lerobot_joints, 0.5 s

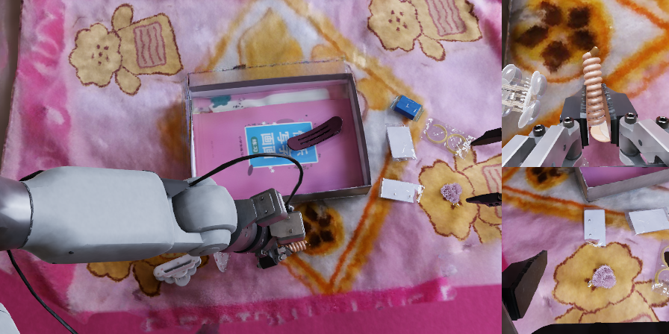R joints 5 26 -67 76 41 2 -53, 472 -250 132, 11 61 -79, 99 -17 0, 99. L joints -11 -53 95 -96 -63 21 3, 372 37 14, 10 -41 -91, -97 -25 1, 12. Camera 94 94 1064, 38 1 -93, 2 -100 0
{"right_j1.pos": 4.6, "right_j2.pos": 26.3, "right_j3.pos": -66.6, "right_j4.pos": 76.3, "right_j5.pos": 41.3, "right_j6.pos": 1.8, "right_j7.pos": -52.8, "right_grip.pos": 99, "left_j1.pos": -11.3, "left_j2.pos": -53.2, "left_j3.pos": 94.7, "left_j4.pos": -95.9, "left_j5.pos": -62.6, "left_j6.pos": 21.4, "left_j7.pos": 3.1, "left_grip.pos": 12}

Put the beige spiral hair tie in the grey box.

{"right_j1.pos": 4.6, "right_j2.pos": 26.3, "right_j3.pos": -66.6, "right_j4.pos": 76.3, "right_j5.pos": 41.3, "right_j6.pos": 1.8, "right_j7.pos": -52.8, "right_grip.pos": 100, "left_j1.pos": -17.8, "left_j2.pos": -49.6, "left_j3.pos": 93.4, "left_j4.pos": -103.2, "left_j5.pos": -64.3, "left_j6.pos": 26.3, "left_j7.pos": 4.7, "left_grip.pos": 0}
